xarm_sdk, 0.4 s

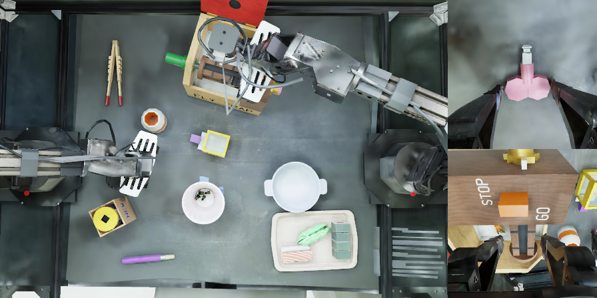R 208 -30 180, 13 41 -90, -96 29 0, 46. L 9 202 17, 3 13 -99, 96 -30 -1, 55. Camera -8 -1 910, 6 0 -100, 1 -100 0
right.set_servo_cartesian([208.4, -30.5, 180.0, -179.8, 25.3, -106.9])
right.set_gripper_position(614)
left.set_servo_cartesian([8.9, 201.9, 16.6, -179.4, -7.6, 72.7])
left.set_gripper_position(722)

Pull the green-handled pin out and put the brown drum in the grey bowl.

right.set_servo_cartesian([208.4, -30.3, 180.2, -179.8, 25.3, -106.9])
right.set_gripper_position(622)
left.set_servo_cartesian([8.9, 202.1, 27.9, -179.4, -7.6, 72.7])
left.set_gripper_position(850)
